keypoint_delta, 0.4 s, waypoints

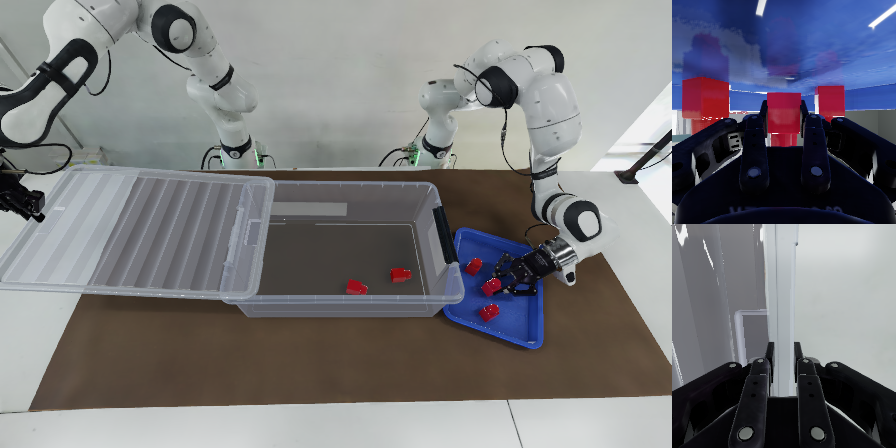R -734 646 492, -3 100 -1, -100 -3 1, 21. L 478 828 405, -84 44 -32, 35 0 -94, 31. Camera 864, 2 80 60, 100 -3 0

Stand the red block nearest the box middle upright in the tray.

R500500500480499500521501500 L505507491487495530510495471
